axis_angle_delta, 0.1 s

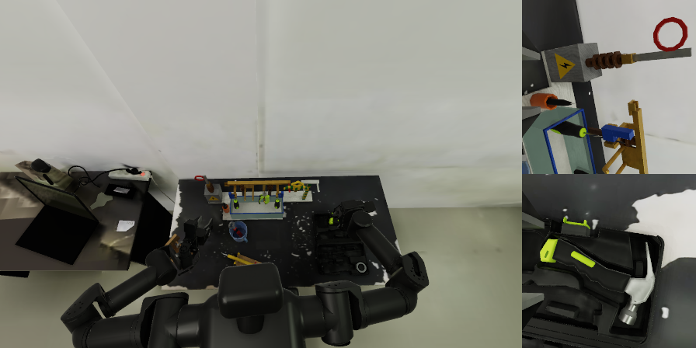R 387 -443 96, 4 0 -100, -99 -11 -4, 62. L 393 208 201, 83 -26 -50, -30 -95 0, 45. Camera 44 -28 1300, 46 -3 -89, -6 -100 0

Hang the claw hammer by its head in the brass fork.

right position: -0.6 -3.6 -0.6; rotation: 0.01 0.12 -0.99 12.5; gripper: 6.2
left position: 0.0 0.0 0.0; gripper: 4.6
